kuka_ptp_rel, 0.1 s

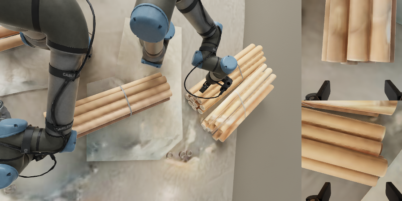R joints -212 -65 -140 -41 78 22, -359 -437 185, -41 -23 -89, -54 84 4, 88. L joints 66 -93 -112 -72 98 237, -374 484 153, 4 -20 -98, -99 -16 0, 88. Camera -180 260 1061, -18 -34 -92, -22 -90 38

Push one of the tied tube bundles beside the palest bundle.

R: PTP_REL {A1 2.67, A2 0.86, A3 -0.80, A4 -1.17, A5 -2.19, A6 6.11}
